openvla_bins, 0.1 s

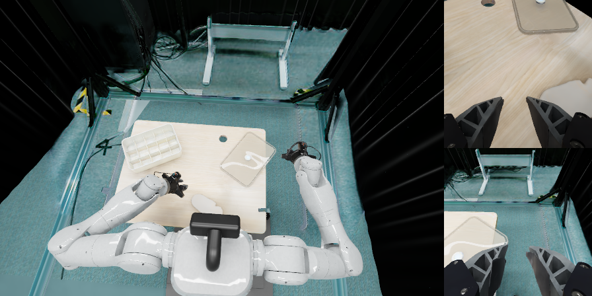R 343 16 1161, 4 -33 94, 100 8 -2, 29. L -191 179 1214, 43 5 90, 68 64 -36, 29. Camera 1273, 1 -43 -90

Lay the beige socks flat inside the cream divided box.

128 128 128 128 128 128 97 131 130 129 127 129 129 98
